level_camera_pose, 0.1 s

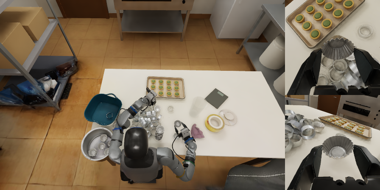R 249 1047 438, -40 8 91, 88 -23 41, 51. L 66 965 607, 48 65 59, 68 15 -72, 52. Camera 1123, -1 83 56, 100 1 0
R562762359460508591588477541051 L516741402548565559568515428052

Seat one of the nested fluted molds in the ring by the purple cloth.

R568764351462511592591487539036 L516741402548565559568515428047
